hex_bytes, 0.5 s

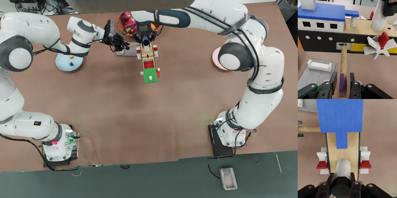R -19 833 627, 9 97 -25, 99 -6 11, 31. L -142 935 696, 82 58 -1, 9 -13 -99, 24. Camera 1121, 0 94 34, 100 1 0

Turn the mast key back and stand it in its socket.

7FC7FD7FC800800800FFD7FE7FF7FD7EA8037F0FFD
